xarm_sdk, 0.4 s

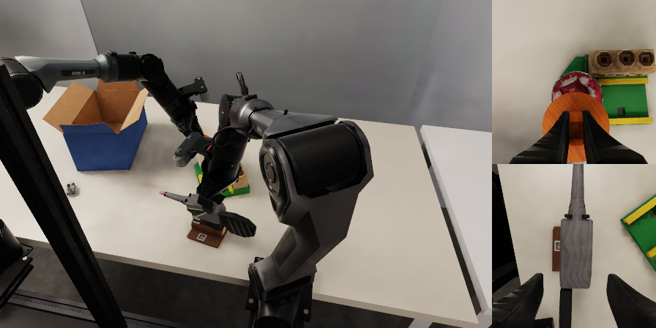R 164 -135 122, 3 24 -97, 98 -18 -1, 60. L 376 -33 121, 19 -42 -89, -89 -45 1, 12. Camera -316 -294 630, 75 15 -64, 20 -98 1
right.set_servo_cartesian([164.3, -135.3, 121.6, -179.4, -14.0, 79.6])
right.set_gripper_position(513)
left.set_servo_cartesian([376.0, -33.4, 121.1, 179.0, -27.3, -62.9])
left.set_gripper_position(100)

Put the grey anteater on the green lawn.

right.set_servo_cartesian([167.0, -124.8, 95.0, -179.9, -14.4, 79.4])
right.set_gripper_position(504)
left.set_servo_cartesian([383.1, -49.9, 120.0, 179.7, -28.6, -62.9])
left.set_gripper_position(0)
